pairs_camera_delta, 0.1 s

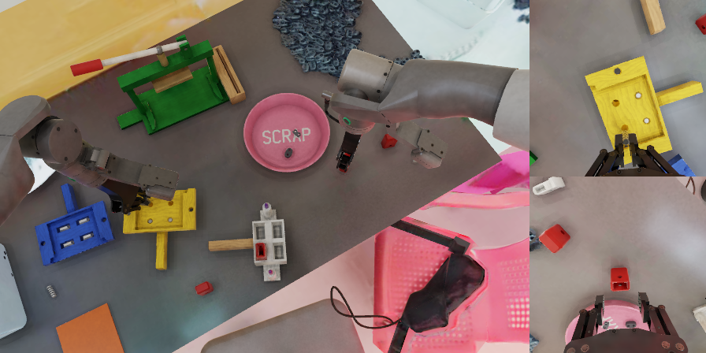R 153 -44 828, 6 32 95, -40 88 -27, 41. L -218 40 824, 29 35 89, -21 93 -30, 7. Camera 855, -6 -32 -95

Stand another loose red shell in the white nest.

R: position x=+3 y=+4 z=+12 rotation rx=+0.1 ry=+0.1 rz=+0.0 grip=+1 | L: position x=+0 y=+4 z=+13 rotation rx=-0.4 ry=+1.6 rz=-0.5 grip=-7
